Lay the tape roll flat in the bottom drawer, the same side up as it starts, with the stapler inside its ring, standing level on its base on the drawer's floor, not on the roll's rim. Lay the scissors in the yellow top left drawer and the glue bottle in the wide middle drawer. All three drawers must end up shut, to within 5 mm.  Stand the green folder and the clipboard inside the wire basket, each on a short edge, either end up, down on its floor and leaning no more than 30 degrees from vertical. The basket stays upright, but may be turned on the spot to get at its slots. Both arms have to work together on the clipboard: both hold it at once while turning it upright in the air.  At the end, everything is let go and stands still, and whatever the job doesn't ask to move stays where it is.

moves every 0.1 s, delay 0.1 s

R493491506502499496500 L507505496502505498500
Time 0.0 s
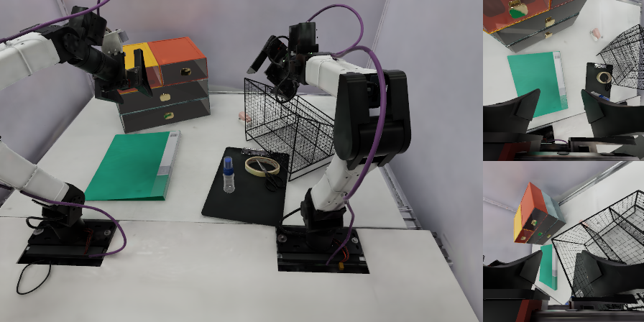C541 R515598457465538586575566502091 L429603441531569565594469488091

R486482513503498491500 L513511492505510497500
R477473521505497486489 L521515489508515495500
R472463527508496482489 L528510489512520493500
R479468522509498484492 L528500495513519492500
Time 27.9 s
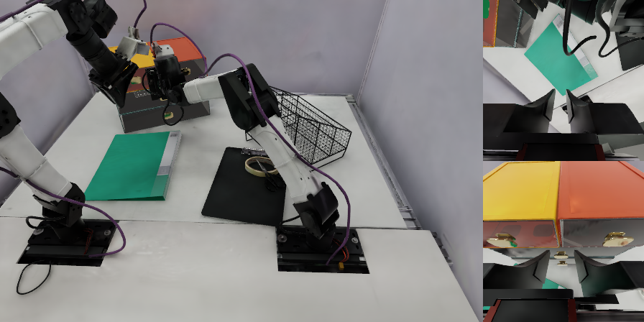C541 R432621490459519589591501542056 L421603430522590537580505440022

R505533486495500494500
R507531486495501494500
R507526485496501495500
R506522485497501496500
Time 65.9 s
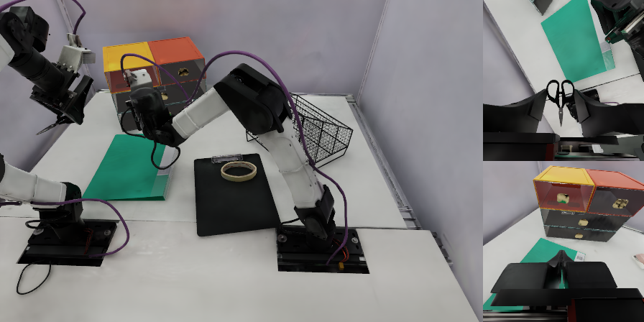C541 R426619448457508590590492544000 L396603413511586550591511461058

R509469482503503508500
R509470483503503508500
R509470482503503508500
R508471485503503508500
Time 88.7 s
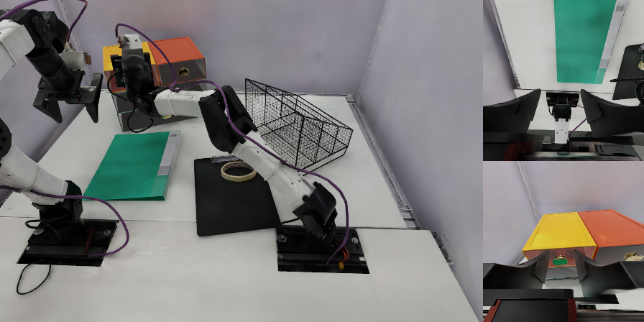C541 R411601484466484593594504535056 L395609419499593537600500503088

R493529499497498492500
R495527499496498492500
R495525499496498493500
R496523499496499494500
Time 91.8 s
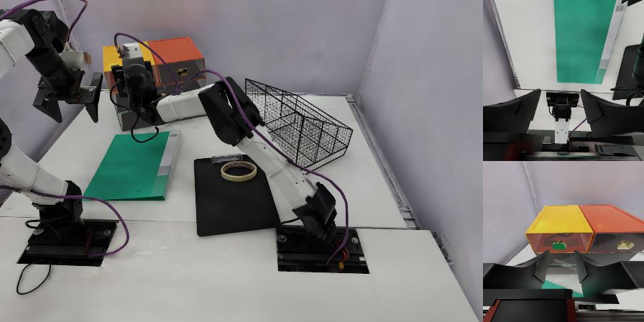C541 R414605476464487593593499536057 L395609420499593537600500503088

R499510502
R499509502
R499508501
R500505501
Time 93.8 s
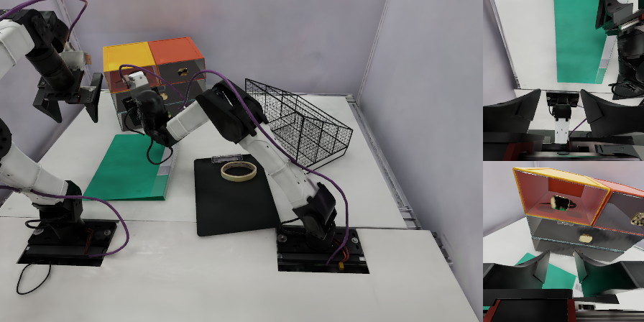C541 R420627469455498589587480544057 L395609419499593537600500503088

R514455459525481494500
R513464458524481492500
R513474458523481490500
R513478458523482489500
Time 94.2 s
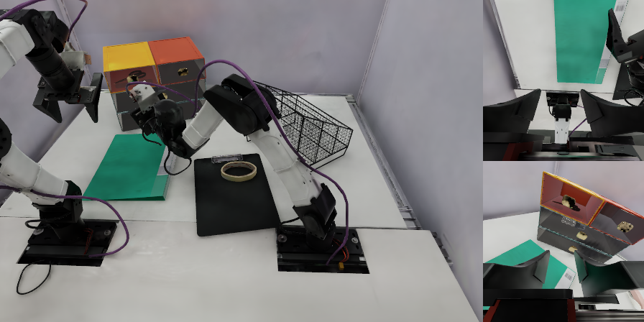C541 R427626459439492579576463554057 L395609419499593537600500503088

R513478458523481489495
R513477459523481489495
R512477460523481490500
R512478462524481490500
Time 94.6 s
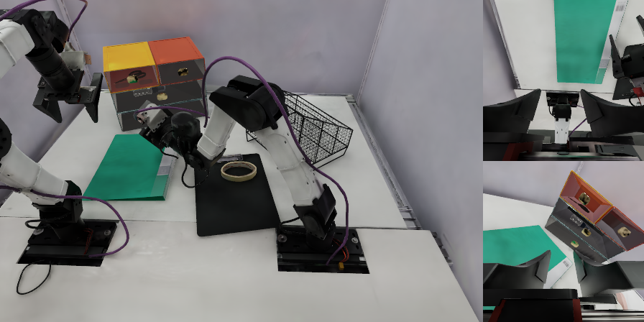C541 R433631447425494566558445560052 L395609419499593537600500503088

R512482464523482490500
R512485464523482489500
R512487465523482488500 L511509504498500500500
R512487467523482488500 L521518508495500501500
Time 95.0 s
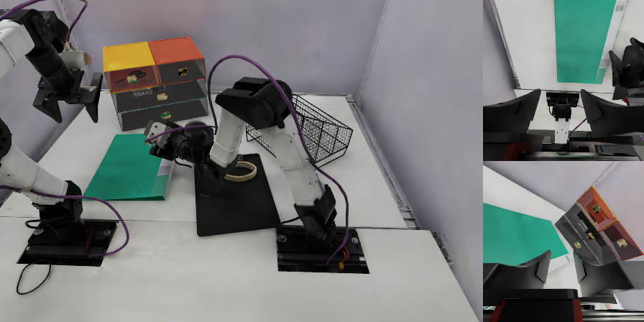C541 R437634436414498551537429559052 L395609419499593537600500503088

R511486472521483490500 L531527512493500501500
R508486475519484492500 L536534514492498500500
R507487478518486493500 L535536515492496500500
R507490478517487493500 L534535515493494501500
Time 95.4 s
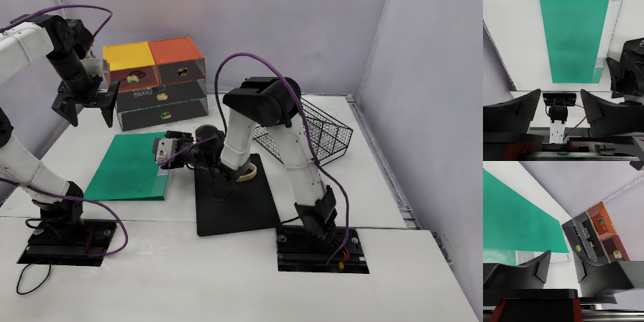C541 R441637429407503537518417553052 L404615422500596529600500499088

R507492478516487492500 L535534516493495501500
R508494479516487491500 L535535515493495501500
R508495481515487491500 L535535514493495501500
R508499481514487490500 L535534513493495501500
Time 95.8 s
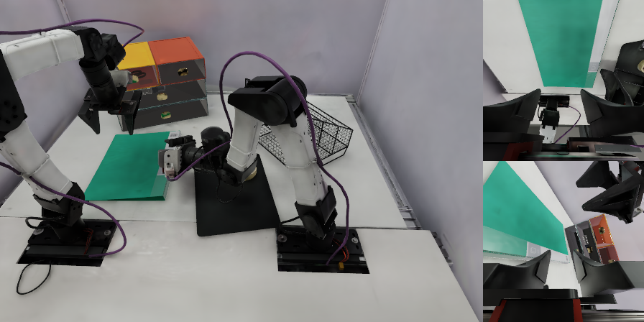C541 R443637423404508527505410544052 L414625426499598520600501499088

R508503480513487489500 L537533513493495501500
R508505479513487488500 L537530515494495501500
R509506479513487488500 L539528516495496500500
R509507480513488488500 L540527516495496499500
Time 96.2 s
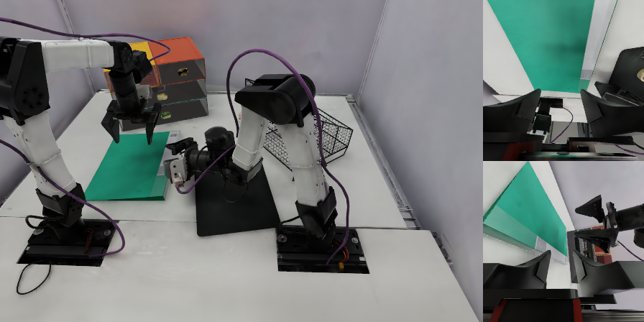C541 R446639419403515517491406534052 L424636430496600509600504500088

R510509480513487488495 L539527513494496499500
R509510480513487487495 L536524510494496499500
R509510481512487488500 L532521507495497499500
R507506485509490491500 L523513502496497499500
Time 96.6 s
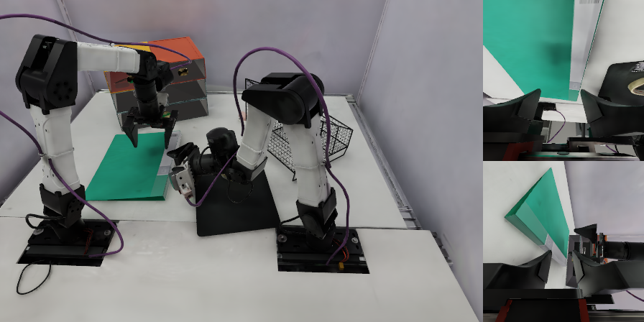C541 R448642414404525510478405522048 L433645435494600503600506501088

R508508484509490491500 L515506499498498498500
R508509483509490490500 L509501497499498498500
R509509482509489490500 L507500496
R508506484507490492500 L506500495
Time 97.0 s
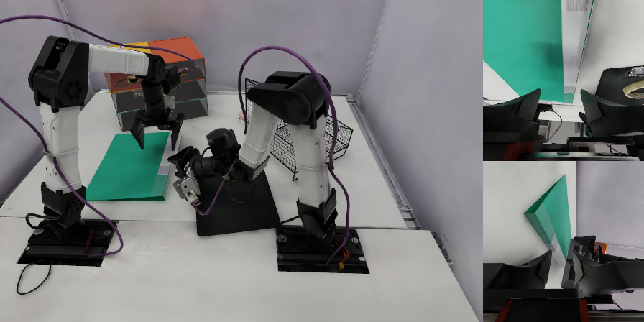C541 R450645412406533505468406512048 L437647436495600501600505501088

R507506486506491493500 L506500496
R507507485505492493500 L505500496
R507507485505492493500 L504500496
R507506485506492493500 L502500497
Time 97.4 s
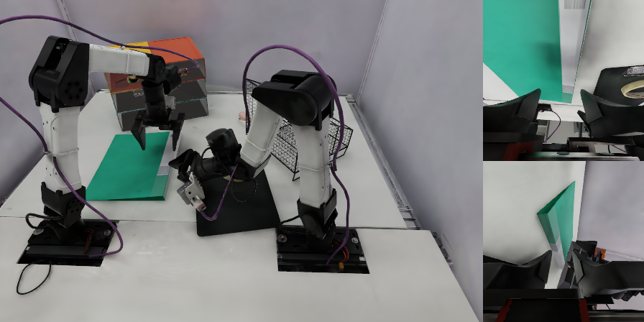C541 R451647409408539502461408505048 L438647436496600501600504502088

R507505486506492494500
R506504488504493495500
R505503489502495497500
R503501490501496498500
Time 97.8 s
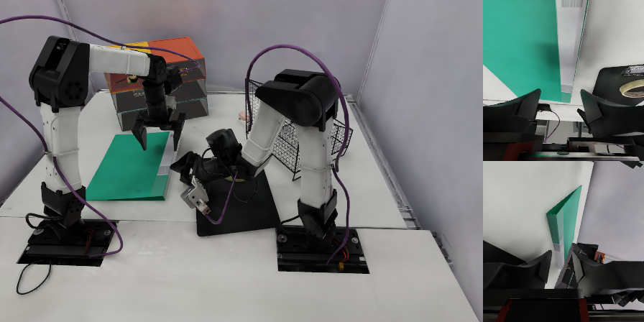C541 R453648408410544500456410499048 L439647436496600501600504503088

R502499491500496499500
R502498492500496500500
R502497492500496500500
R501497493501497501500
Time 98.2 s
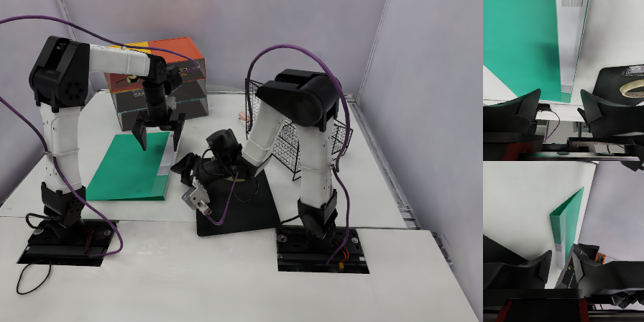C541 R453649407411545499455411498048 L438647435496600500600504503088

R501499495
R500501497
R499500498
hold
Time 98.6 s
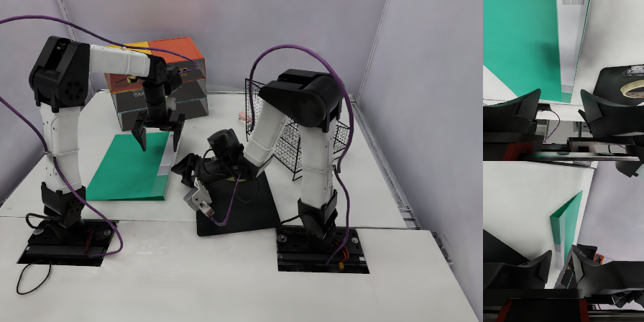C541 R454648406410544498456410497048 L438648435496600500600504503088

hold
hold
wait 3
L501511500
L501521501
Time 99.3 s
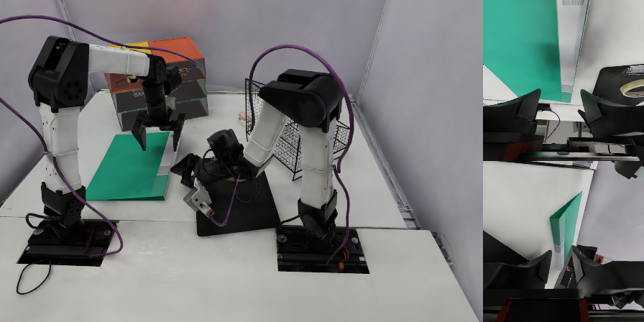C541 R454648406410544497456410496048 L438647435496600501600504503088

L501528501
L503529503
L503522504
L503522504
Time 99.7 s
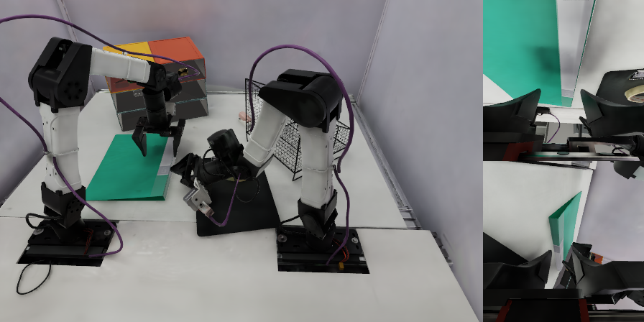C541 R453648406410544497456410496048 L438653435496600501600504503088

L502523503
L501524501
L501524501498499502490
L501522501498499501490
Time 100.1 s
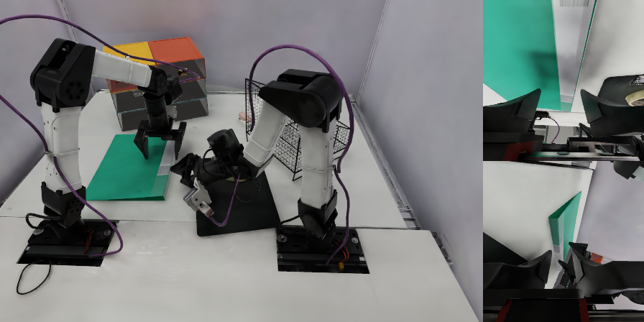C541 R453648406410544497456410496048 L438656435497600502600503503087

L501519501498499501493
L502516500498499499489
L502513500498499497490
L503513500498499494487
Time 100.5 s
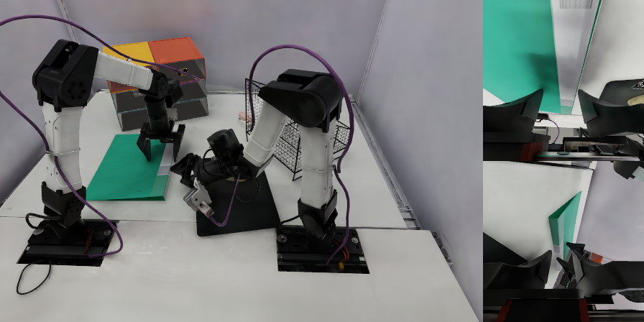C541 R453648406410544497456410496048 L438658435497600503600503503073

L504512500498500490493
L506512499497500487490
L505512499497500486493
L506512500497501485490
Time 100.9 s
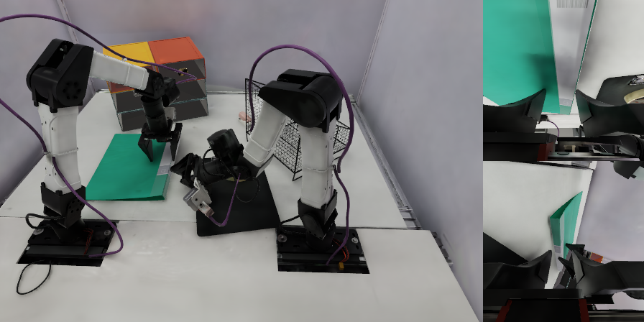C541 R453648406410544497456410496048 L439657435504600504600496504062

L506513500497501486493
L506513500497502486488
L506514500497502487492
L505514500498502490494
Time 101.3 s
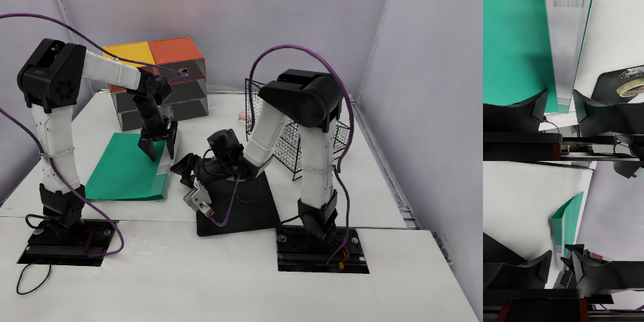C541 R453648406410544497456410496048 L440656435516599503599483505051

L504515500498502494500
L503516500498502497500
L502517500498502498500
L501517500498502499500
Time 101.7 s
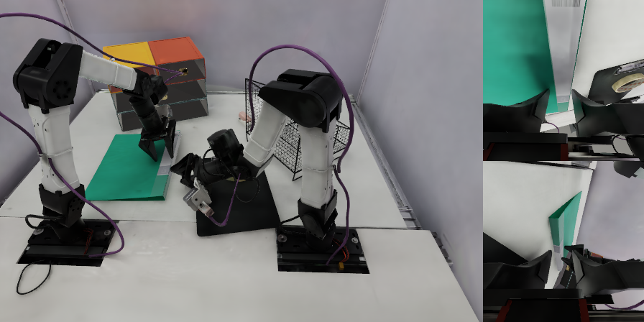C541 R453648406410544497456410496048 L441655435522597503597478505048

L501517500
L501517500
L501517501
L500517501
L500517501
L501517501
L501517500
L501517500
L500511501498502499513
L500505500498502499513
